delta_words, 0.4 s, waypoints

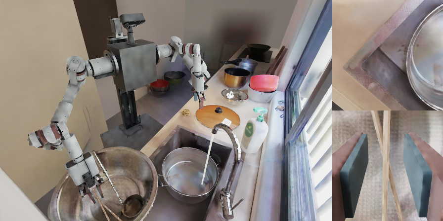R -273 643 335, 17 97 -17, -74 1 -67, 24. L 189 504 799, 14 99 3, 22 -1 -98, 77. Camera 713, 0 56 83, 100 0 0

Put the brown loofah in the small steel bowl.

R left 27 up 114 away 64 open 1 L right 0 open 1
